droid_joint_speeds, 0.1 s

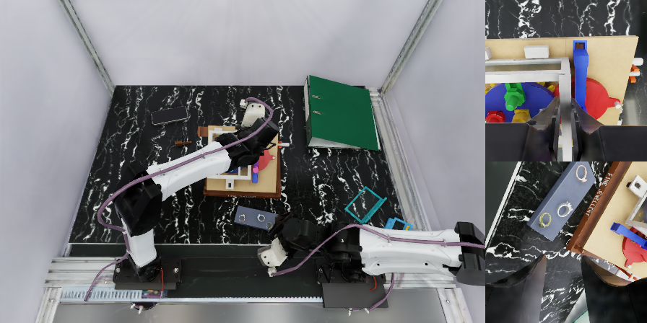R joints 78 48 25 -27 14 -59, 116 -94 104, 38 56 -73, 59 46 66, 40. L joints -52 105 86 -30 -37 -34, 357 -6 184, 80 -5 -59, -6 -100 0, 11. Camera -178 10 968, 51 1 -86, 0 -100 -1

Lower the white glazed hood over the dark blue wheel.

[0.00, 0.00, 0.00, 0.00, 0.00, 0.00, 0.54, -0.06, -0.10, -0.33, 0.41, -0.13, 0.12, 1.00]
